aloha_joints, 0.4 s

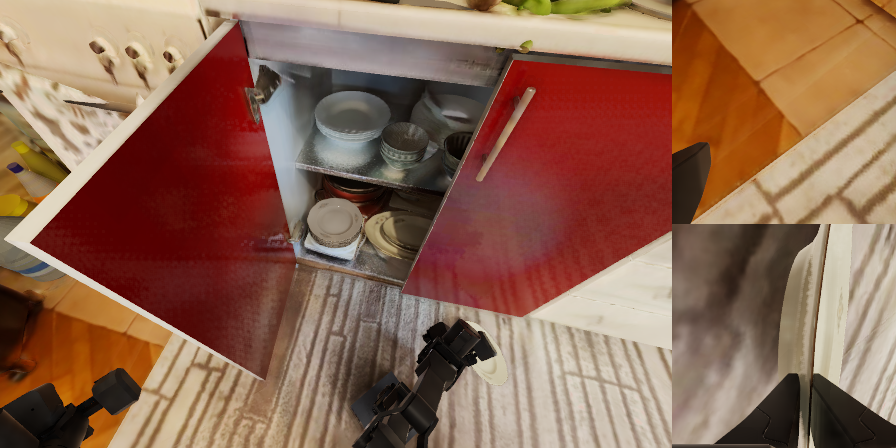R joints -82 63 13 1 18 -71, -21 -486 25, -23 -64 -73, -22 -70 68, 3. L joints 1 70 73 -44 -1 -1, 353 232 284, 76 2 -65, 3 -100 0, 86. Camera 61 -107 856, 48 -34 -81, -58 -82 0
[0.011, 1.224, 1.278, -0.761, -0.011, -0.020, 1.00, -1.438, 1.108, 0.222, 0.012, 0.310, -1.241, 0.03]

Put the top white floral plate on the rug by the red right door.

[0.011, 1.224, 1.278, -0.761, -0.011, -0.020, 1.00, -1.438, 1.194, 0.195, 0.073, 0.290, -1.223, 0.21]
